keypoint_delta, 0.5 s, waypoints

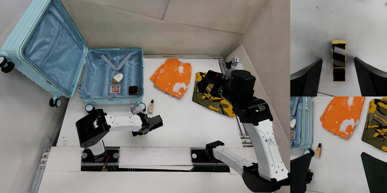R 288 602 418, -15 46 88, 95 31 1, 95. L -35 931 321, -18 87 47, 94 2 33, 61. Camera 955, 0 86 51, 100 0 0

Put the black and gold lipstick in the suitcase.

R500500500500500500500499500 L499500500443500479557503519
